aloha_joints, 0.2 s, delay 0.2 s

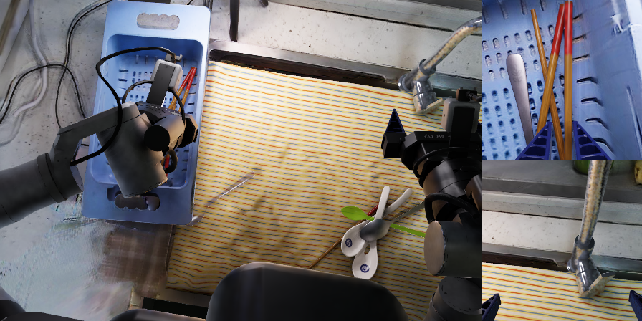R joints -10 -7 -7 -139 -15 86 -94, 436 -219 156, 81 13 -57, 16 -99 -1, 103. L joints -34 54 -45 -115 33 73 36, 406 197 5, 46 -6 -89, -12 -99 0, 19. Camera 133 29 1056, 20 3 -98, 16 -99 0
[-0.598, 0.945, -0.777, -2.005, 0.584, 1.281, 0.633, 0.18, -0.172, -0.114, -0.129, -2.431, -0.268, 1.508, -1.635, 1.00]

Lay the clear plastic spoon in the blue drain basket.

[-0.650, 1.064, -0.671, -2.241, 0.748, 1.459, 0.578, 0.27, -0.172, -0.114, -0.129, -2.431, -0.268, 1.508, -1.635, 1.00]
